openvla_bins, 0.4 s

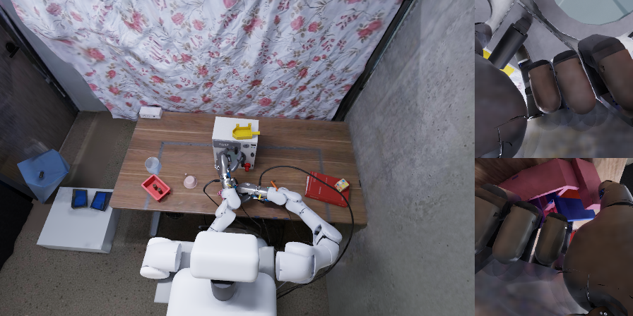R -27 244 1418, -53 67 51, 52 74 -43, 39, tips -65 -138 233, -65 -189 232, -25 -141 141, -5 -144 132, 11 -151 128. L 0 -40 1330, 62 -56 55, -77 -55 31, 25, tips -69 147 215, -71 184 219, -35 149 126, -21 153 116, -2 162 108. Camera 1383, 2 -52 -86

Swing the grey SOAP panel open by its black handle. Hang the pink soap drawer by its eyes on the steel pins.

128 128 128 128 128 128 95 129 127 128 128 129 128 128 128 128 128 128 128 128 128 128 127 134 124 128 132 136 31 131 133 126 131 122 126 128 128 128 128 128 128 128 128 128
